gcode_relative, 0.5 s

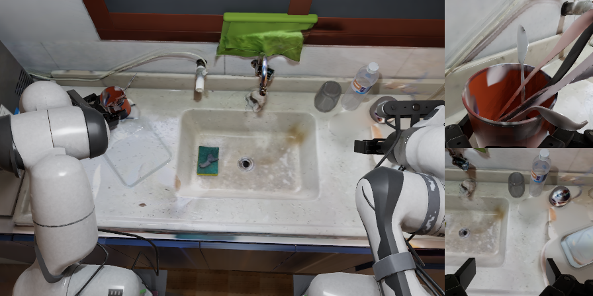R 345 -357 389, 45 -1 -89, 3 -100 2, 88. L 640 407 45, 66 -64 -39, -70 -72 0, 86. Camera -14 -10 1171, 40 3 -92, 4 -100 -1

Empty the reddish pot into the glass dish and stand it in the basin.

T2 G91 G1 X-28.0 Y9.7 Z50.9 A3.7 B1.7 C-1.5 S45.3
